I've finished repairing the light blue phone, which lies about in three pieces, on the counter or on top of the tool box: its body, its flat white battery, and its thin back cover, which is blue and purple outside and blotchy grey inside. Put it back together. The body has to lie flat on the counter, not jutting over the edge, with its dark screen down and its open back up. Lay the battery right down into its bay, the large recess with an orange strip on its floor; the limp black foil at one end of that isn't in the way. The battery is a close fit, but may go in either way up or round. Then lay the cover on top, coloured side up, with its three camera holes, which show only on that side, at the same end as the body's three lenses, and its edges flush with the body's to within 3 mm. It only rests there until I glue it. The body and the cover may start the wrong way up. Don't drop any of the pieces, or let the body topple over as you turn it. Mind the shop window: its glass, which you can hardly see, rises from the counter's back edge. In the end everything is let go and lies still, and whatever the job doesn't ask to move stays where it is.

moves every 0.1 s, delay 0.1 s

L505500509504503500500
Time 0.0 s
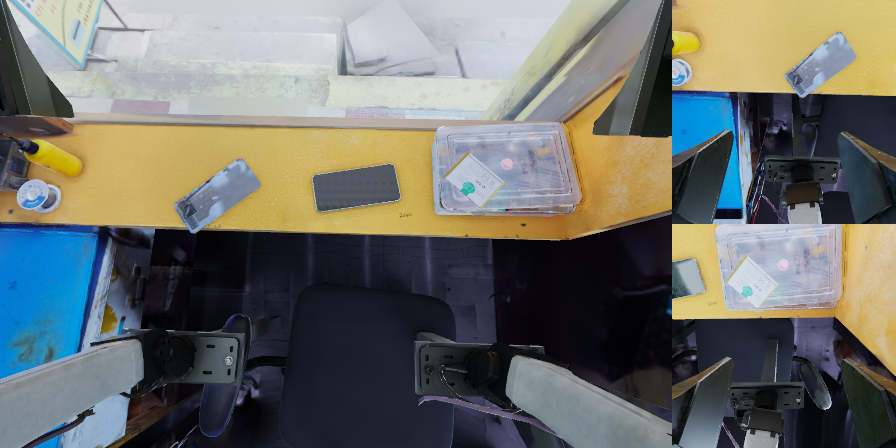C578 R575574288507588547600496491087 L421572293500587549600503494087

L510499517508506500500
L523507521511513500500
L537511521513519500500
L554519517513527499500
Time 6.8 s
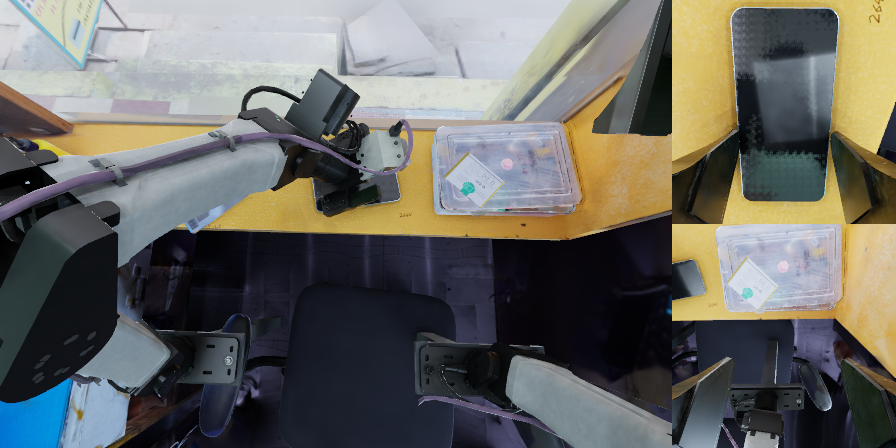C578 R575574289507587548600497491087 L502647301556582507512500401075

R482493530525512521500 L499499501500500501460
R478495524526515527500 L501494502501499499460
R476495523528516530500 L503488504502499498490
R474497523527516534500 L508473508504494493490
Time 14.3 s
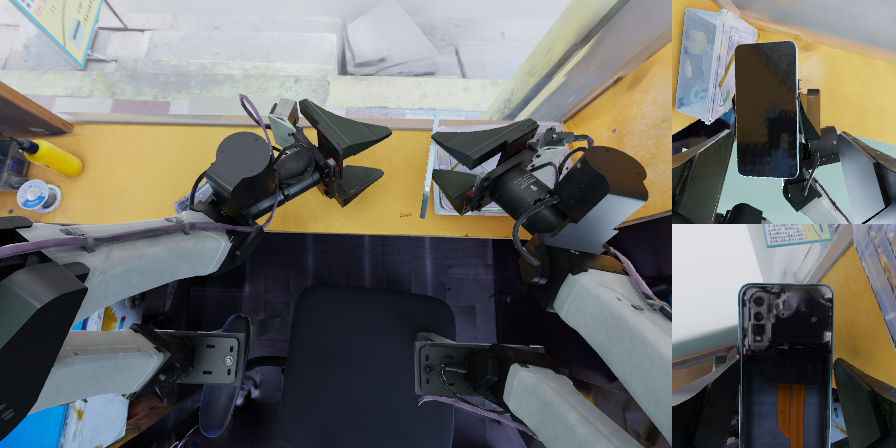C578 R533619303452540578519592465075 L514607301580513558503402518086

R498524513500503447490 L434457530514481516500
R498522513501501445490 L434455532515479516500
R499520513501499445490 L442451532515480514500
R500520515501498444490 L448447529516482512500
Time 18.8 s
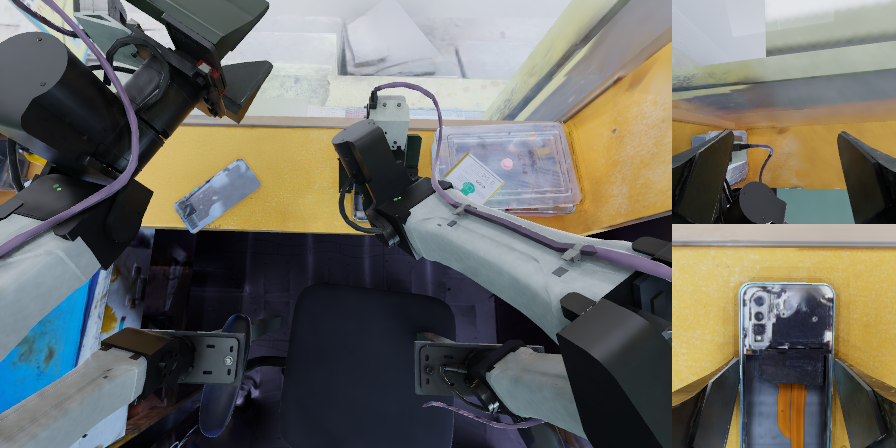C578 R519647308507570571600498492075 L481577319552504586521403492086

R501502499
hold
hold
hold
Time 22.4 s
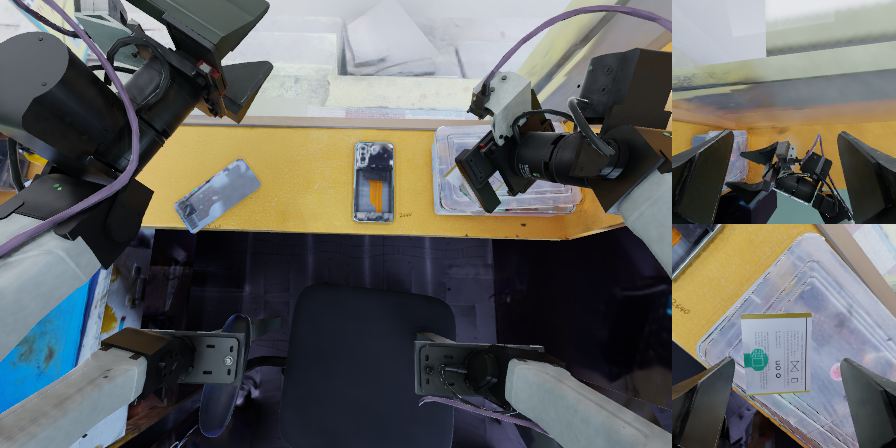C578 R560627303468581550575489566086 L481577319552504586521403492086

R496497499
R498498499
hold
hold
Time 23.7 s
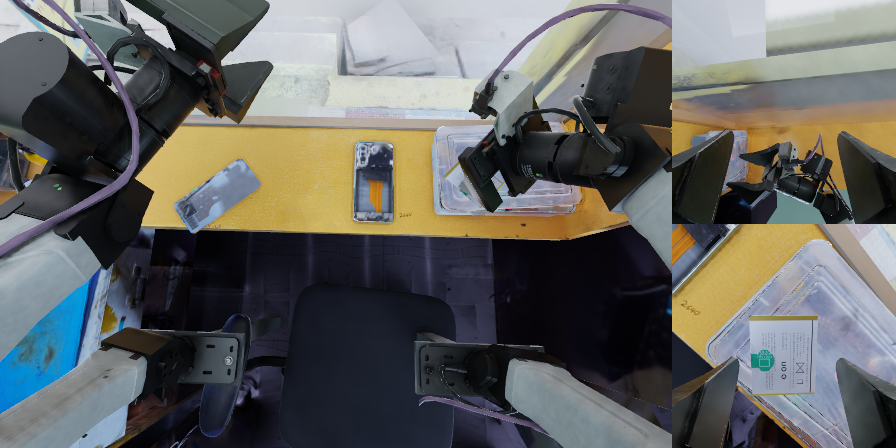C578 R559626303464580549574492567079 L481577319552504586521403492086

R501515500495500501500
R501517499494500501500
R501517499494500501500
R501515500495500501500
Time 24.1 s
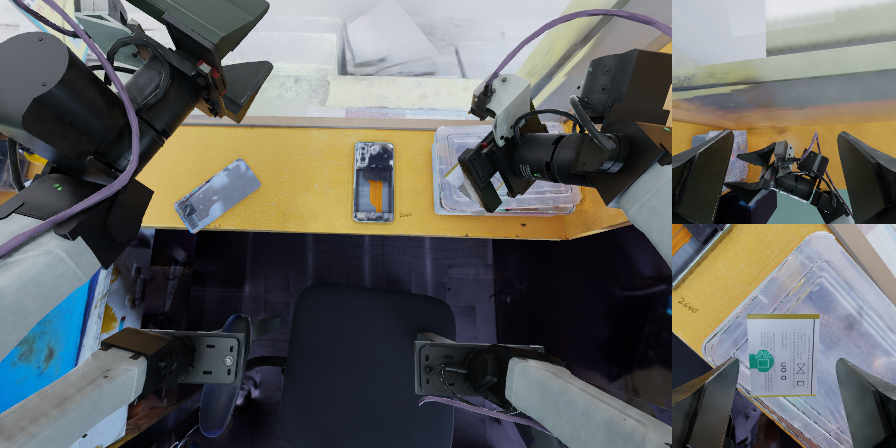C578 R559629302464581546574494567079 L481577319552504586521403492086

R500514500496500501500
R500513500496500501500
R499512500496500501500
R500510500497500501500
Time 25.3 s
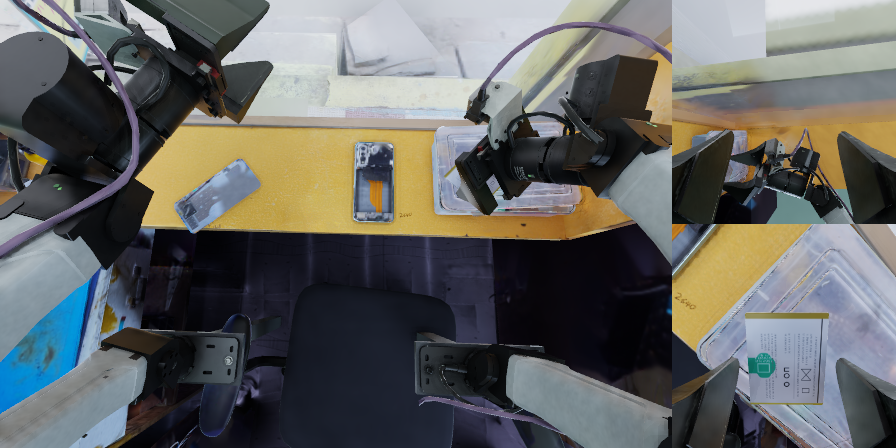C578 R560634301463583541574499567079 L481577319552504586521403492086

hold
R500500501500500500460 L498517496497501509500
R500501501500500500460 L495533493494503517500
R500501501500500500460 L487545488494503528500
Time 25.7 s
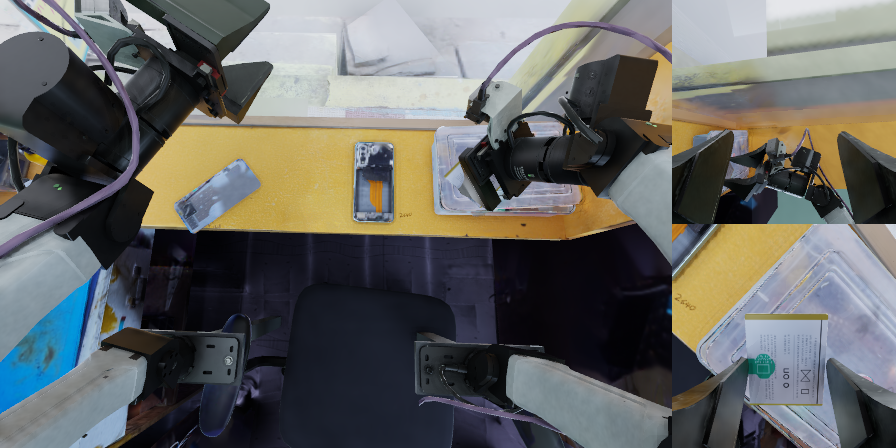C578 R559634302463583542574499567063 L481579319552506586523403493086

R500500501500500500460 L479549484495504536500
R502496501501502498460 L472546480499507543500
R505491502502505496490 L469540476502510547500
R504480505504512492490 L468538474504515549500
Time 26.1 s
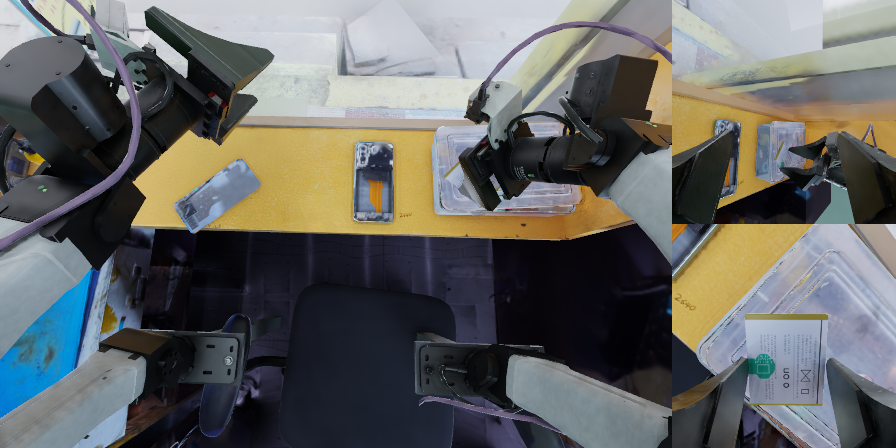C578 R559634302463583542574499567063 L474593317548527584552415498086

R505470507506520489490 L468539473503518550500
R488463512508527490490 L467542474502521550500
R474461517509533492490 L467542473501524549500
R457471519509539498490 L467542474500527547500
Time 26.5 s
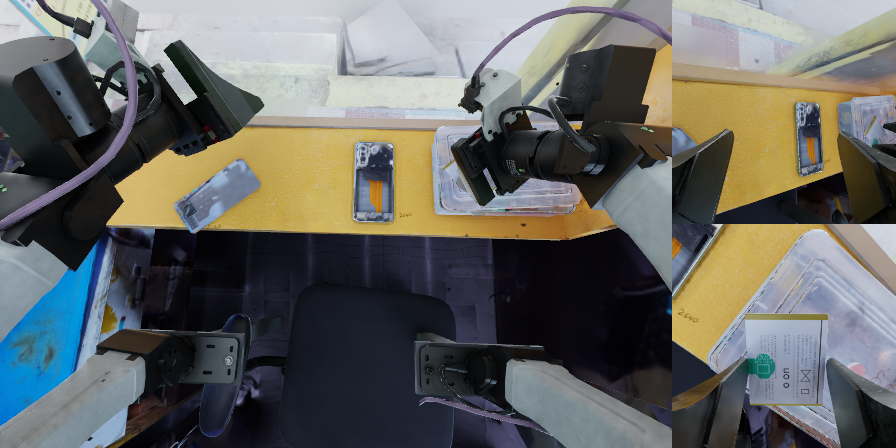C578 R556628302475584548582492557063 L463604311542546578583447486086

R449478521510545502490 L466542475499530546500
R443488519511548508490 L466544476498533544500
R441494520513548512490 L467548476496535543500
R448509516510544513490 L467550476494537539500
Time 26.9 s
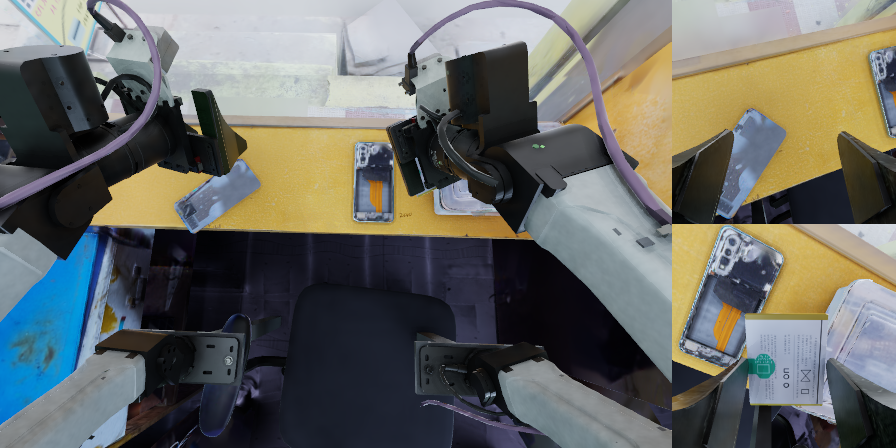C578 R534625302488583555594492532063 L452615307537563568592486463086

R454519512509539513490 L468548477494538536500
R473525506506531508490 L469546479492536530500
R488531499503524504490 L474545479491533524500
R502526498501518500490 L481542479489526517500
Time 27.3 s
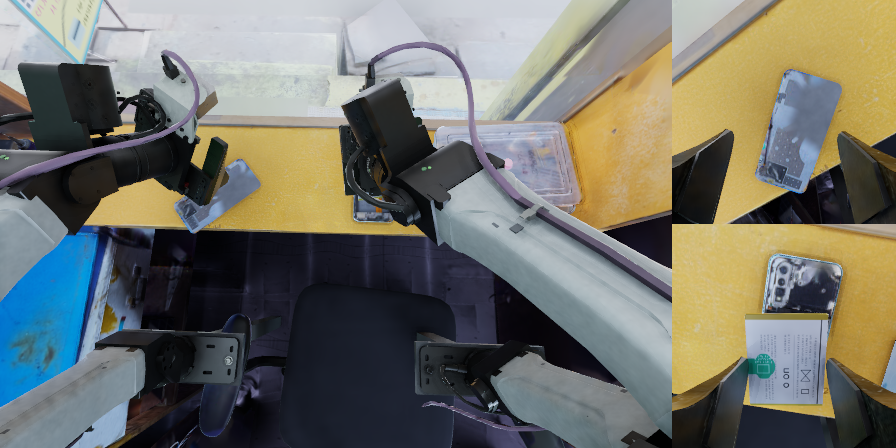C578 R517634301496582557600501505063 L441628304533578553576512436086

R508520499501513497490 L487538480488521511500
R507508503503509497490 L493530480489514506500
R507502503504507497490 L496524480489509503500
R507500502504505497490 L498515482491506501500
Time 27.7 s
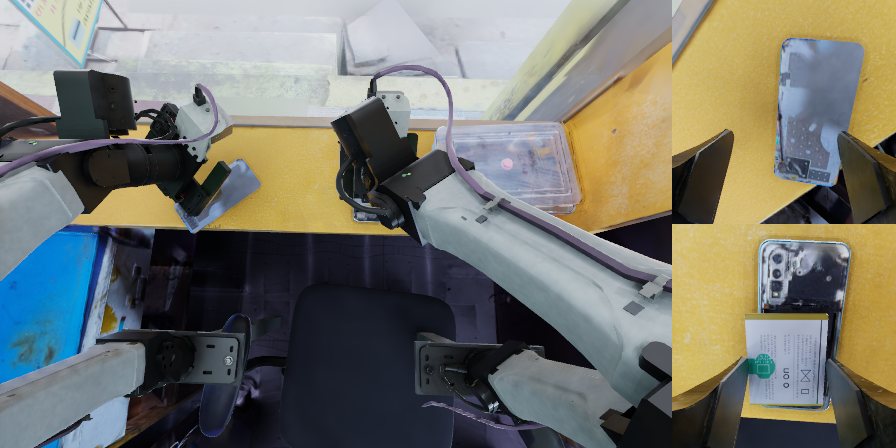C578 R516641300500584555600502496063 L436637302531585542562515423086

R507500501504505497490 L499511482492504500500
R507500501504505496490 L500509483493503500500
R507500501504505496490 L500508483493503499500
R506500501503504497490 L500508483493503499500
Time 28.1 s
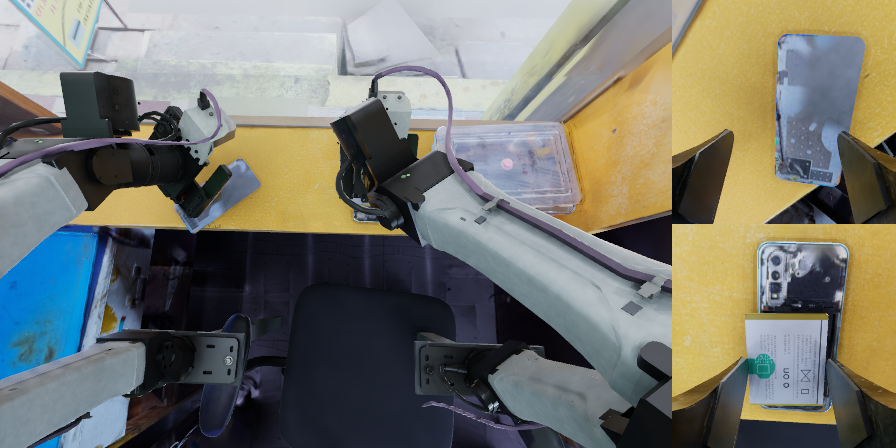C578 R516641300502583556600502494063 L436638302531586540561515422086

R506499502502503498490 L500508483493503499500
R504498502 L501507485494502499500
R502498501 L502506488495502499500
L502505491496501499500
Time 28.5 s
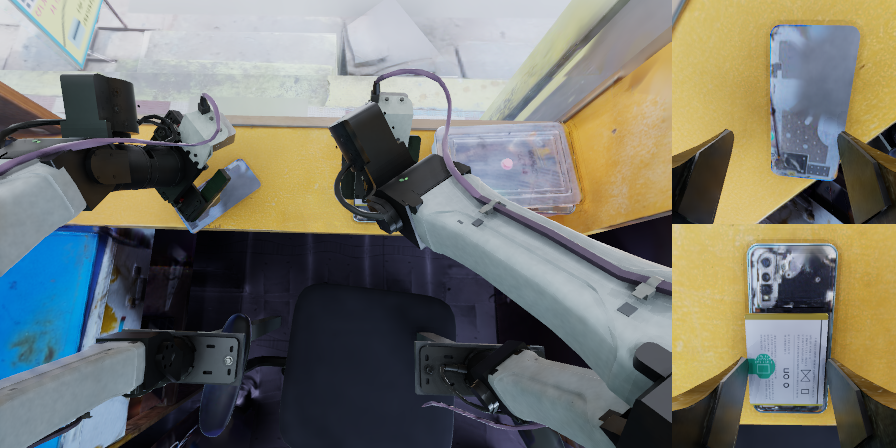C578 R518641300505582557600500492063 L435639300531588537559513420086

L501504494
L501503496
L500502497
L500502498
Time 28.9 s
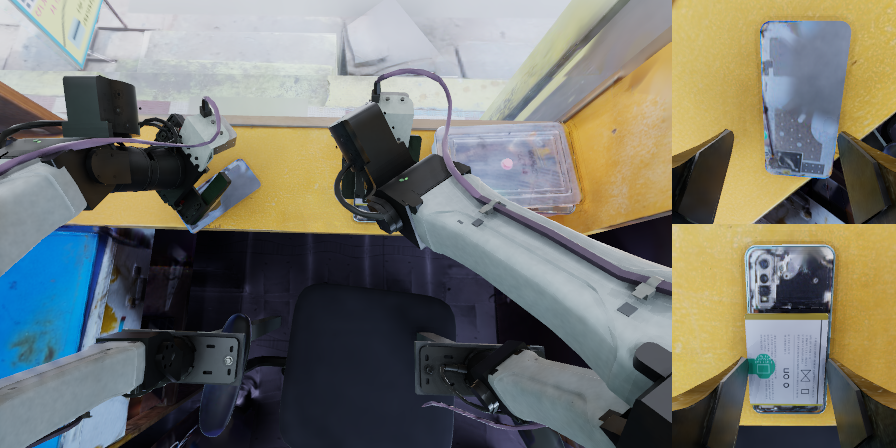C578 R518641300506582557600499491063 L436639299532588535559510420086

hold
hold
hold
hold
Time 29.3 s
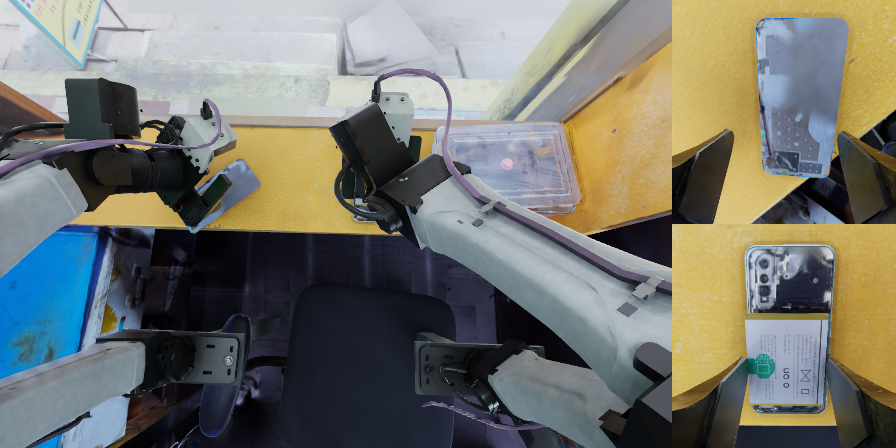C578 R518641300506582557600499491064 L436640298532588534559510420086

R500502499
R501504498499499499490
R501507498498499499490
R500508499498499498490
R500509499498499498490
R501510499497499498490
R501512498497499498490
R501512498497499498490
R501511498497499498490
R501511498497499498490
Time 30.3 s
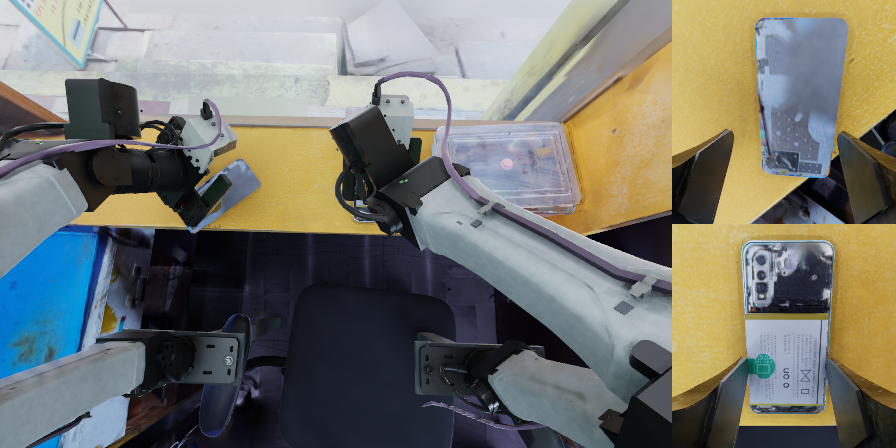C578 R518642299506582557600499491064 L436640298532588534559510420086

R500510498497499498490
R501510498497499498490
R501510498497499498490
R500508499497499498490
R499504500
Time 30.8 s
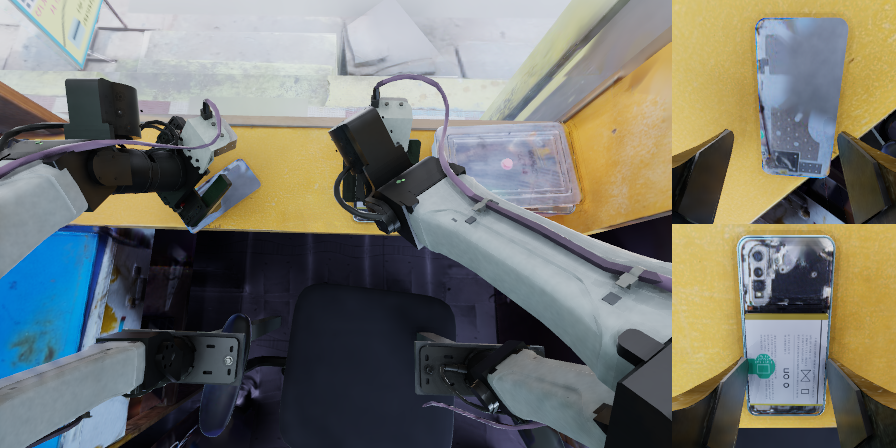C578 R519644299507583555600497491064 L436640298532588534559510420086

R499501500
R499498501
R499498501
R498498501
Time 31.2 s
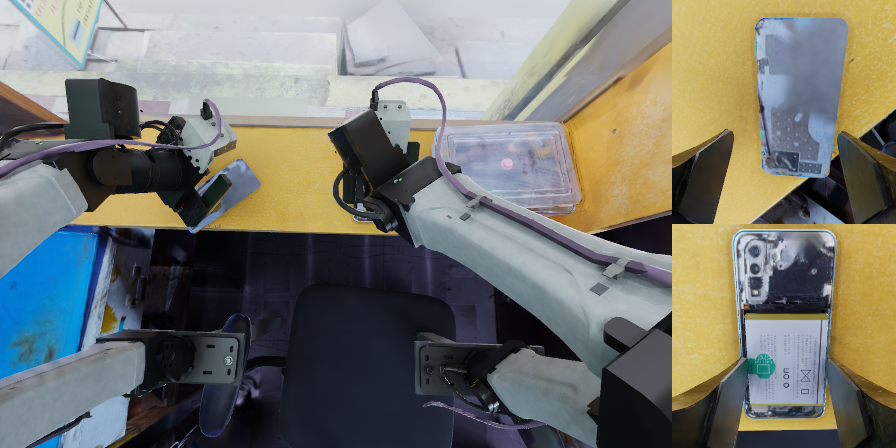C578 R519645298508584554600496492064 L436640298532588534559510420086

R498498501
R499498501
R499498501
R498498501
R498498501
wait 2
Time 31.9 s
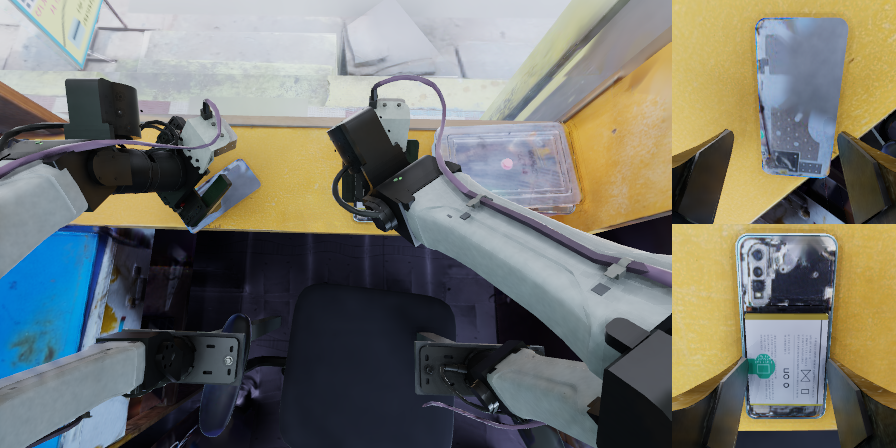C578 R519644299507583555600497492064 L436640298532588534559510420086

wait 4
R501500499
R502500499500501500490
R502500500
R503499500
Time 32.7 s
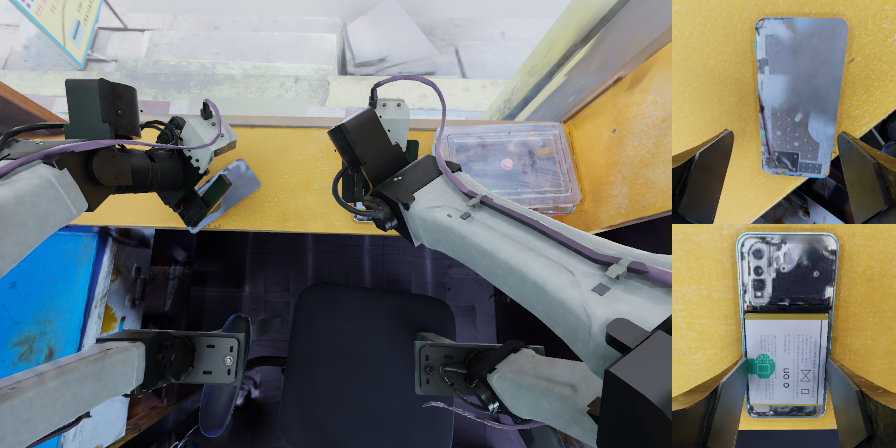C578 R519644299507584554600497492064 L436640298532588534559510420086

R503500500
R503500500
R503500500
R503499500
R502500500
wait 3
R501500499500501500514 L501504499499500500500
R501500499500501500511 L502507498498501500500
R501500499500501500510 L503513496496501500500
L503516496495500500500
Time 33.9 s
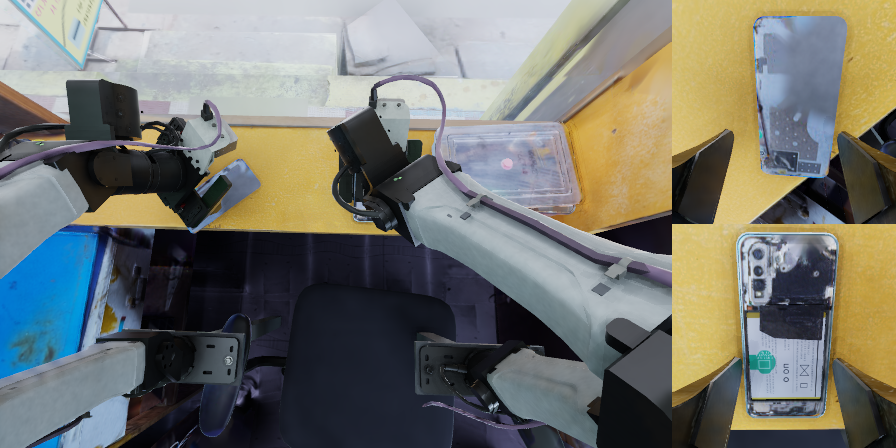C578 R519644299507584554600497492074 L436640297532589533559509419086

L503517496494500500500
L502513499496500500500
L501510500497500500500
L501510500497500500500
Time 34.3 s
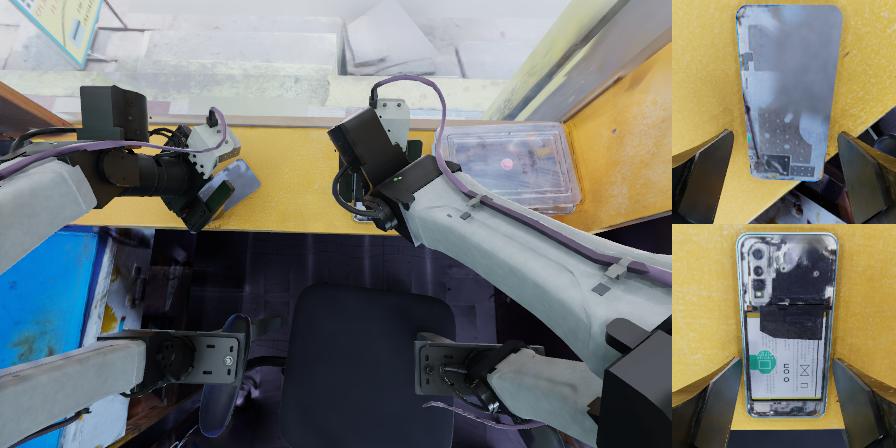C578 R519644299507584554600497492074 L436644295532590528559504419086

L502511500497500500500
L502511500497500500500
L502510500
L502508501498500500500
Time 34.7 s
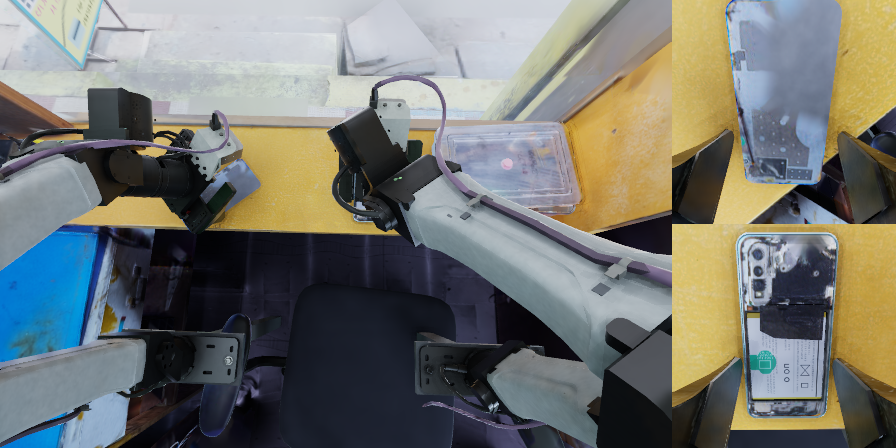C578 R518644299507584554600497491074 L436646294532591525559502419086

L502507502
L502505503
L502503504
L502503504
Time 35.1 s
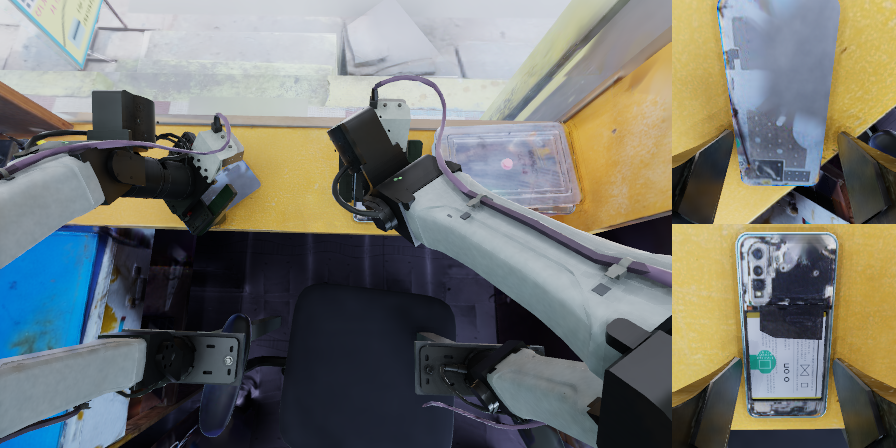C578 R519644299507584554600497491074 L436647294532592524559500419086

L502503504
L502503504
L501503504
L501503504
L502503504
L502503504
L502504504501500501500
L502504504
L501504504502500501500
L501504503
L501504501
L501504501
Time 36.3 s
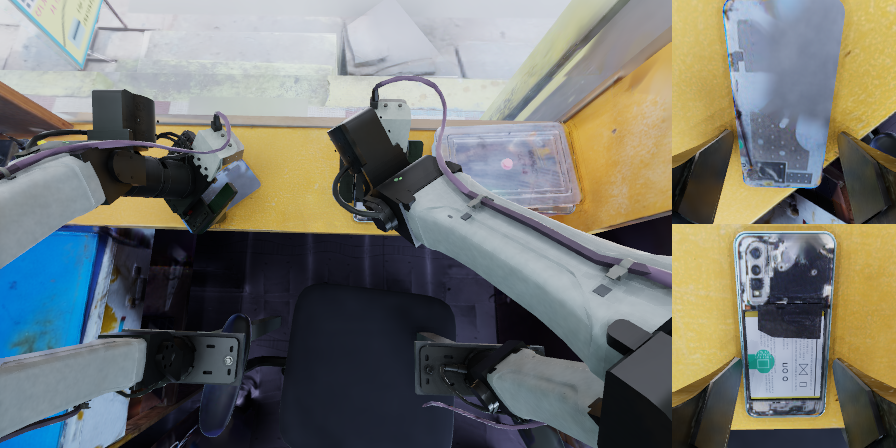C578 R519644299508584554600497491074 L436647294532591525559501420086

L501503501
L501504501
L501503501
L501503501
L501503501
R498494501502499502513 L500504501501501501460
R497488502503499503513 L501504501501501501460
R490477506506499509508 L500504500501501501460
R482469509509499515500 L500504500501501501460
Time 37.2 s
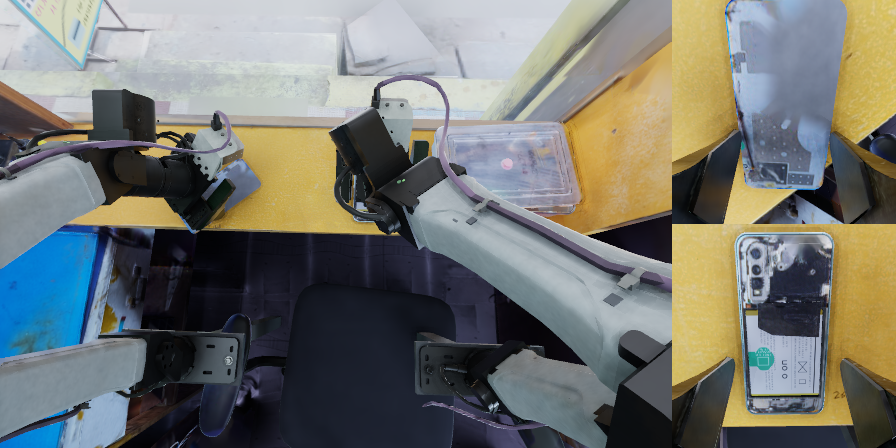C578 R519642299507583556600498491086 L436647295532591525560501420073

R477464510509500524500 L501498502503501501460
R474461511510501533500 L501493503505501501490
R479461513509503541500 L505477510511498498490
R482461513509505547500 L508462516517495495490
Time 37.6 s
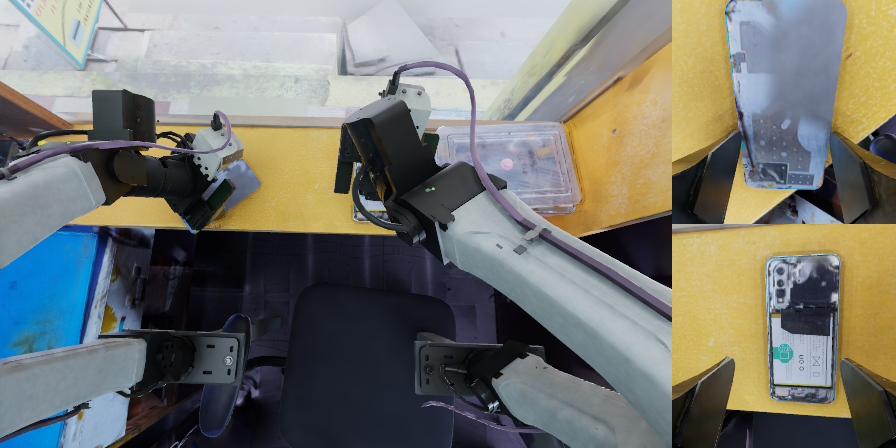C578 R516633300493578562598518489086 L436647295532591526560502420073

R486458513510505551500 L517446518522488489490
R487452512512503554500 L525437519524483484490
R490445512515500554500 L538444508519479476490
R493439511518498554500 L546453499513477470490
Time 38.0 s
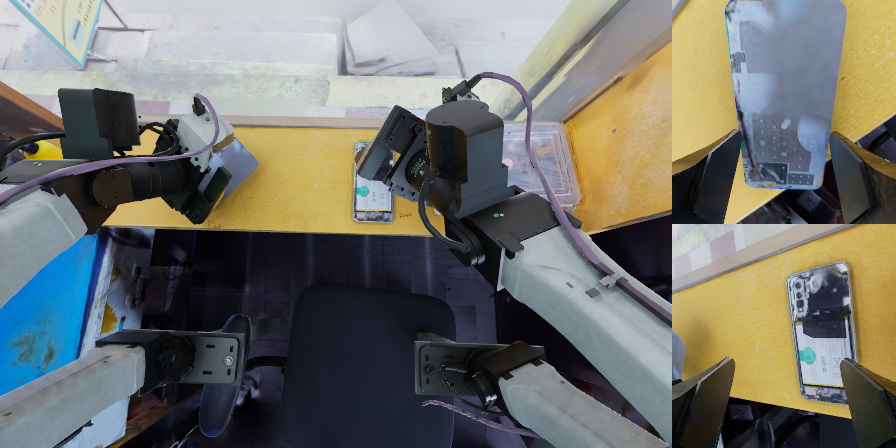C578 R517627302472566569579557478086 L440635298534582546569511429073

R496438508520495551500 L551463493508479466490
R499437505521493548500 L552465492505481464490
R501440501521490543500 L549464498504484464490
R503442498521488538500 L547462502504486464490
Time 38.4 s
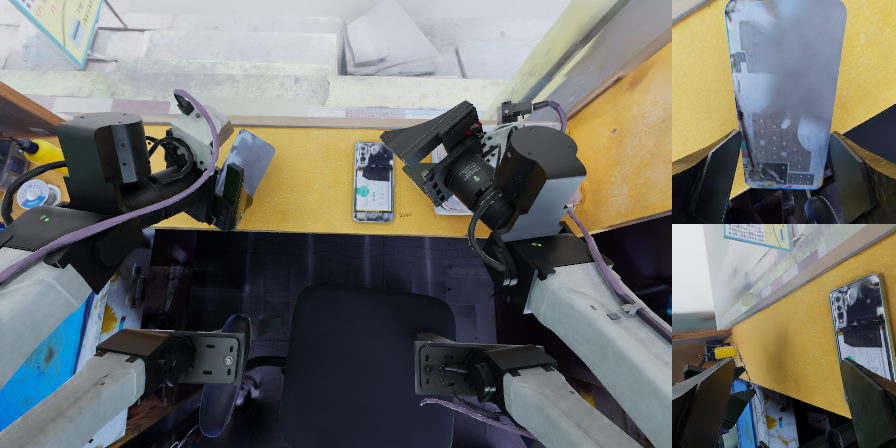C578 R521618304454541579544588479086 L455629293543570558583494445073

R504454497517488532500 L545461505503488464490
R506466496513488528500 L544460504503490464490
R501477496509488523500 L543458504502492464490
R496484496506488519500 L543456504502494464490
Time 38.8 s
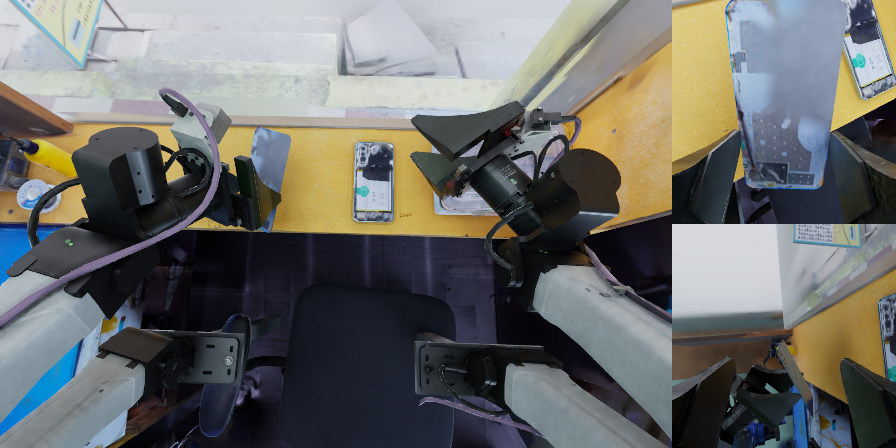C578 R525611306445519581514598486086 L468626292553558562585467458073

R485486493505486513500 L542454503502496464490
R478487490505486509500 L542453502502497464490
R477488489505487505500 L541454501500498464490
R478490489505488503500 L541454500499500464490
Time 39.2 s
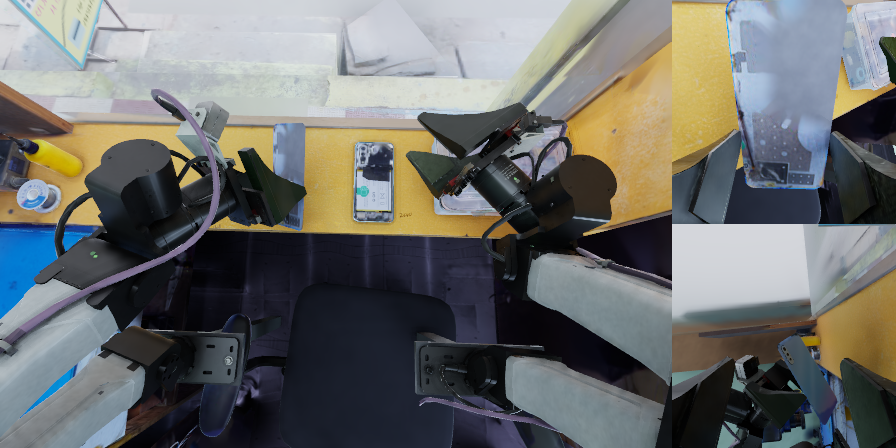C578 R523610306438512578501599485086 L480620291563543564574442466073

R482493491505490501500 L540455499497502464490
R487494493505492501500 L539454497497503464490
R490495494504493501500 L539450495496506463490
R491495494504493501500 L539447493496508461490
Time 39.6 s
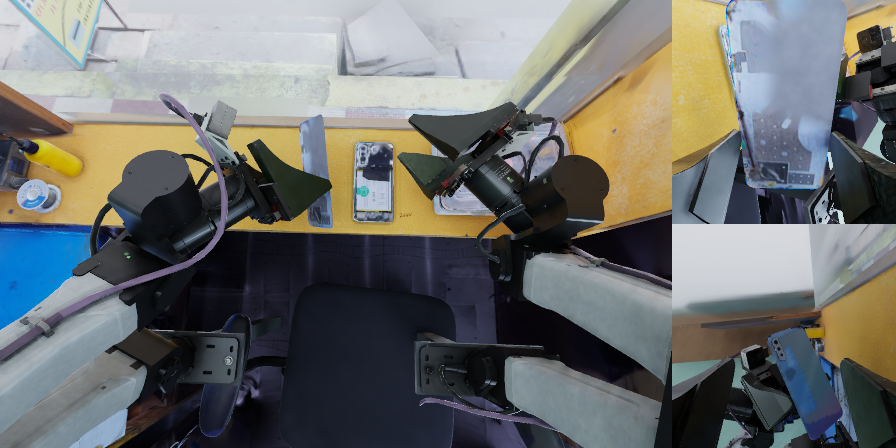C578 R520609305435511575500599486086 L492615290573530561554420475073

R491496494504493500500 L540451496492509462490
R491496494504493500500 L540456497489510463490
R493496495504494500500 L538465501487509468490
R495496497504496500500 L536469505487508471490
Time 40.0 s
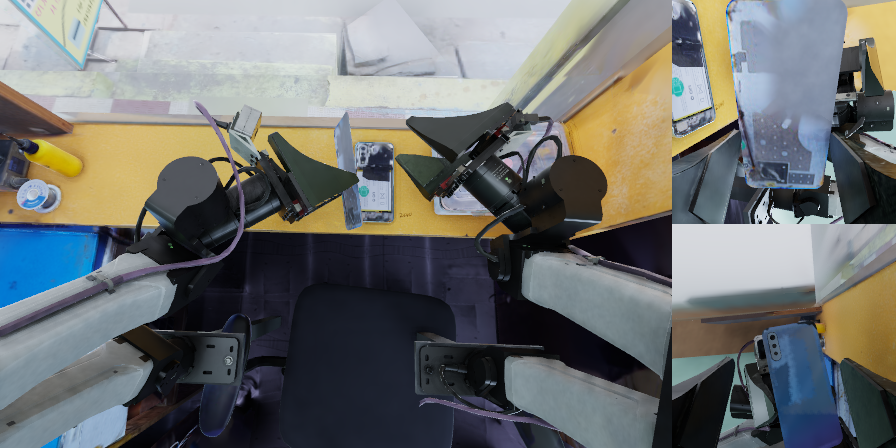C578 R519609304433510573500599487086 L504613288582518554527404490073

R498496499503498500500 L530468507492506477490
R499497500 L523468507497505481490
R500498501 L514466504503504486490
R501499502 L510468503506503489490
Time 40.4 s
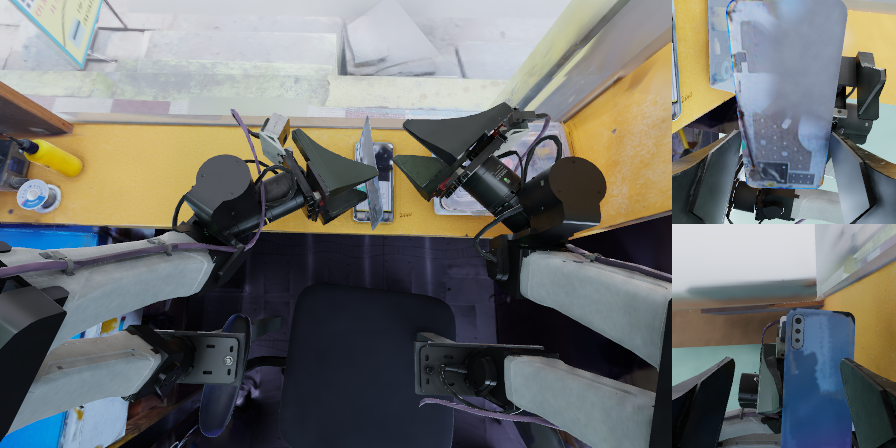C578 R518608303430508571500599490086 L512613290586514549512401507073

L507469502507503491490
L507472502508503492490
L506474502508503493490
L506475501508503494490
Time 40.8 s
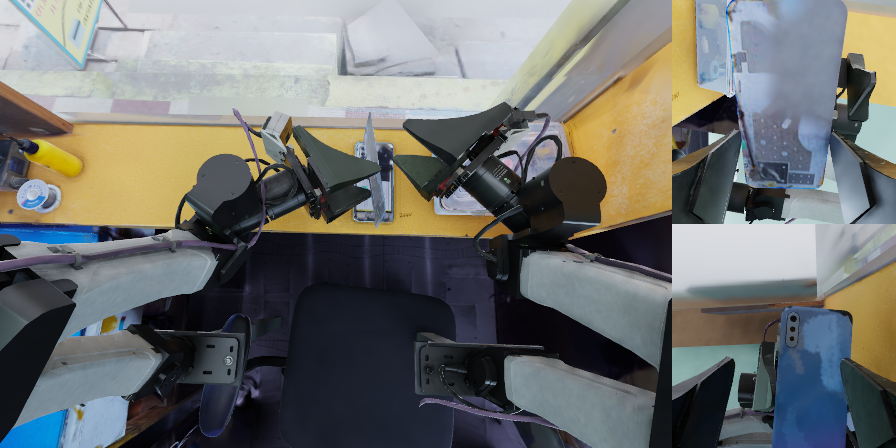C578 R518608303430507571500599490086 L513611290587511549508401508073

L505478501507502495490
L503485500505501497490
L501491499503501498490
L500495499
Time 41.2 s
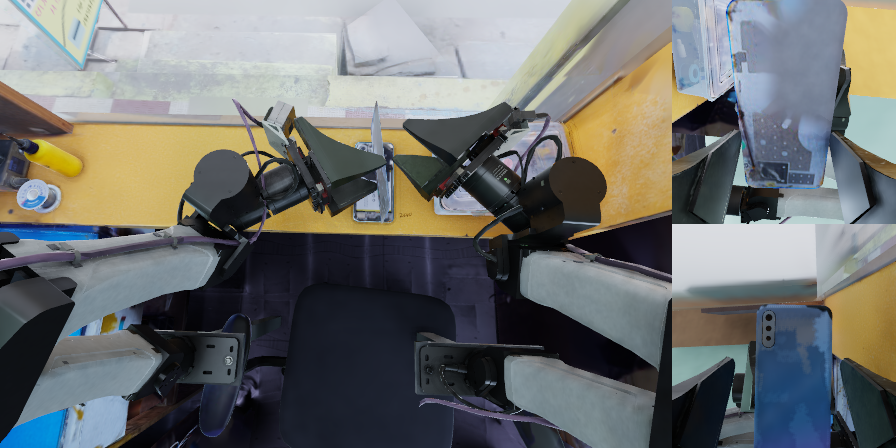C578 R518608303430507571500599490086 L514607290588505547504400503073

L500496499
L499497500
L499498500
L499498500
